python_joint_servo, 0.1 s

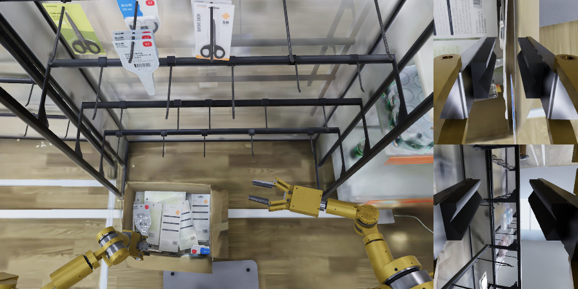R joints -113 64 102 -87 115 66 75, 369 -178 621, 30 93 -21, -95 32 3, 44. L joints 84 86 -48 -76 -15 73 47, 217 244 320, -5 -17 -98, -98 18 1, 20. Camera 68 -50 1909, 35 -1 -94, -5 -100 -1
right.servo_j([-1.964, 1.110, 1.773, -1.518, 2.001, 1.156, 1.316])
right.gripper.move(0.044)
left.servo_j([1.462, 1.502, -0.835, -1.324, -0.255, 1.269, 0.814])
left.gripper.move(0.020)

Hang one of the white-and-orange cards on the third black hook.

right.servo_j([-1.963, 1.106, 1.772, -1.515, 1.998, 1.155, 1.317])
right.gripper.move(0.045)
left.servo_j([1.461, 1.503, -0.837, -1.324, -0.253, 1.269, 0.815])
left.gripper.move(0.000)
